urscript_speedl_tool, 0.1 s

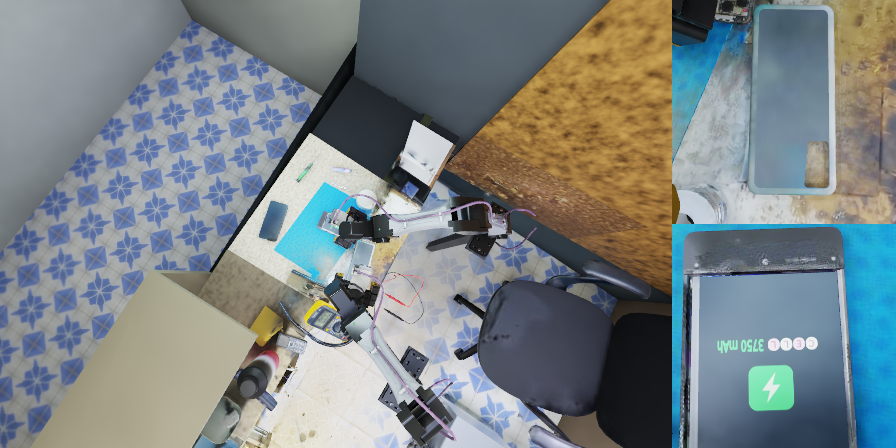R 23 1105 179, -50 83 24, 42 0 91, 92. L 69 1020 -18, 16 83 54, 96 -1 -27, 93. Camera 1120, 0 99 17, 100 0 0

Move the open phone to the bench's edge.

speedl(in_tool([0.000, 0.000, 0.000, 0.00, 0.00, 0.00]), a=5) # right
rq_move(0) # right
speedl(in_tool([0.000, 0.000, 0.000, 0.00, 0.00, 0.00]), a=5) # left
rq_move(0) # left
